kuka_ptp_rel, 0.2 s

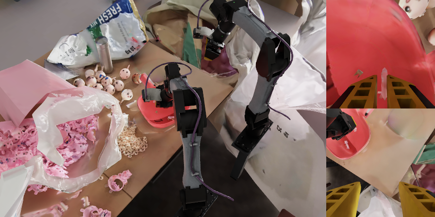R joints -23 93 94 -81 -22 -51, 316 -286 234, 30 28 -91, 51 -85 -9, 54. L joints -42 124 89 -32 -24 -88, 406 -65 48, 53 7 -85, 67 -65 37, 9. Camera -165 580 1137, 39 -46 -80, -77 -64 0

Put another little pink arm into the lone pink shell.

L: PTP_REL {A1 -0.10, A2 -0.75, A3 2.72, A4 -3.27, A5 -0.04, A6 -0.40}
L: GRIP(0.0)
